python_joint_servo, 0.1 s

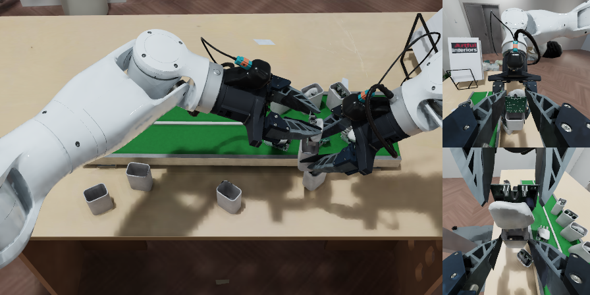R joints -32 -47 27 -64 25 8 71, 500 -120 140, 4 72 -69, 100 -6 -1, 42. L joints 22 -68 -12 -58 -52 3 -57, 501 -107 224, -6 -93 -35, -100 6 1, 34. Camera 3 -3 869, 57 4 -82, 4 -100 -2
right.servo_j([-0.552, -0.822, 0.475, -1.119, 0.440, 0.139, 1.247])
right.gripper.move(0.042)
left.servo_j([0.390, -1.192, -0.207, -1.017, -0.915, 0.045, -0.993])
left.gripper.move(0.034)

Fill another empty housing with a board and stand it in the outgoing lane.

right.gripper.move(0.000)
left.servo_j([0.396, -1.203, -0.203, -0.994, -0.910, 0.032, -0.998])
left.gripper.move(0.000)
